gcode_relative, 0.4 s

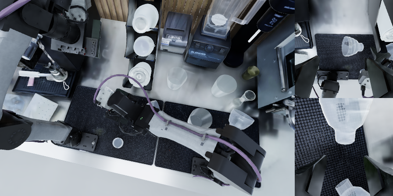R 177 128 77, 33 62 -71, 94 -22 25, 68. L 277 249 300, 45 -1 -89, 0 -100 1, 87. Camera 17 -15 740, 31 7 -95, 21 -98 0

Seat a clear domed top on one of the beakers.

T1 G91 G1 X10.4 Y21.1 Z-18.9 A0.1 B0.3 C0.0 S68.1
